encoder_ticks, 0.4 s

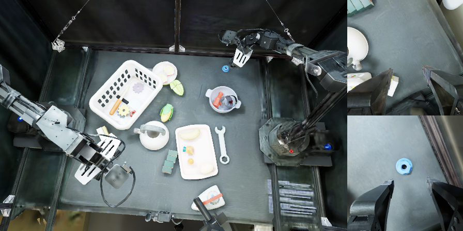R joints -66 11 24 18 41 -52, 353 -260 63, 15 28 -95, 91 -42 2, 48. L joints -30 -10 15 0 74 3, -163 179 215, -9 -16 -98, -84 55 -1, 44. Camera -249 -24 942, 34 2 -94, 6 -100 0
1295,2168,2325,2252,2519,1453,48,1712,1938,2222,2049,2889,2077,44

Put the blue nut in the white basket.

1295,2168,2325,2252,2519,1453,50,1713,1939,2213,2050,2886,2072,45
